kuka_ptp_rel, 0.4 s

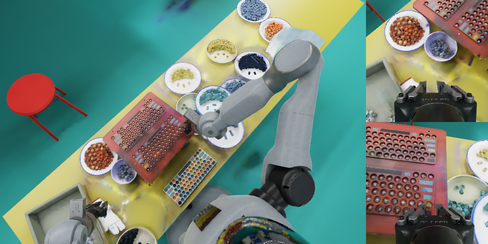R joints -132 -41 58 125 125 -2 42, 425 -227 105, 48 4 -88, 21 -98 7, 21. L joints -87 -42 154 -125 -106 24 2, 379 258 183, 26 -22 -94, -65 -76 0, 23. Camera 154 26 1148, 25 -24 -94, -68 -73 0

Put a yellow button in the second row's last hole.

R: PTP_REL {A1 0.87, A2 1.14, A3 -0.91, A4 0.12, A5 -0.81, A6 -0.75, A7 -0.70}
R: GRIP(20.3)
L: GRIP(25.3)
